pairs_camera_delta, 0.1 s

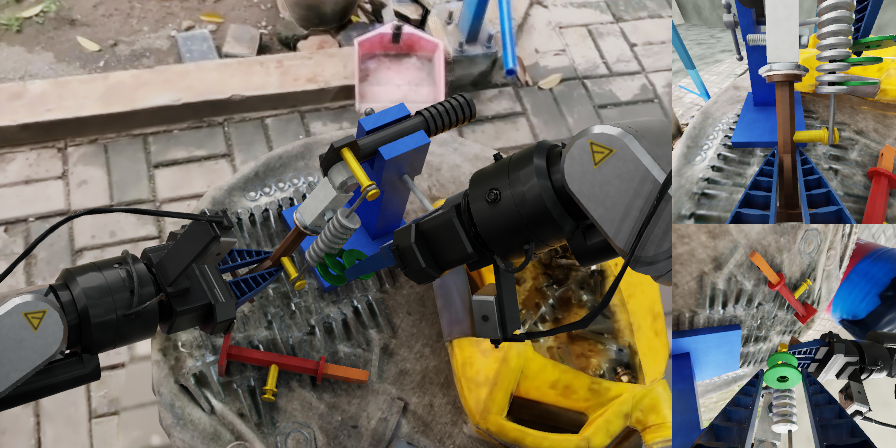R 31 40 781, -70 34 63, -57 28 -78, 37. L -75 46 864, 79 -21 57, 50 76 -42, 16. Camera 849, 7 -50 -87

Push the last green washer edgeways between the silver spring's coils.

R: position x=+1 y=-2 z=-2 rotation rx=-0.6 ry=-0.4 rz=+0.2 grip=-12 | L: position x=+1 y=+2 z=+0 rotation rx=-0.3 ry=+0.1 rz=+0.1 grip=-16
